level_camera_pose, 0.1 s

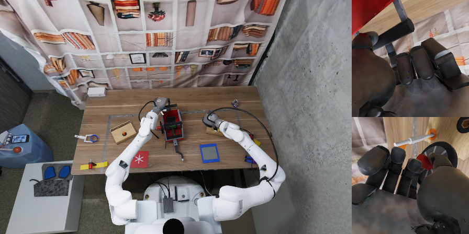R 247 1285 732, 28 82 50, 66 22 -72, 19, tips -45 -145 237, -46 -176 237, -11 -127 173, 11 -126 167, 23 -134 140. L -42 1230 818, 22 93 29, -16 -26 95, 17, tips -68 151 218, -69 178 220, -32 148 128, -13 151 125, 2 166 111. Camera 1419, 0 86 51, 100 0 0
R562821433528582550566522428019t500500500i500500500m500500500r500500500l500500500 L489808455522593529484474595017t500500500i500500500m500500500r500500500l500500500

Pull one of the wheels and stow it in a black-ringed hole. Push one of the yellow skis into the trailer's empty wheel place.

R574824429546566559571513430000 L489808455521593529483474595000
